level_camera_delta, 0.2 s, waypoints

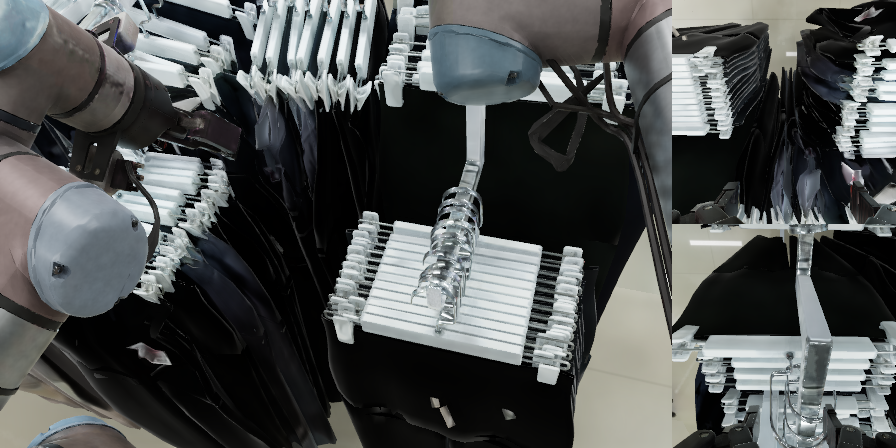R 112 455 625, 19 82 54, -94 0 33, 54. L -240 493 521, 17 88 45, -94 1 34, 88. Camera 1860, -13 78 61, 99 17 0

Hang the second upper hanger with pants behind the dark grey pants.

R544496481500500500490
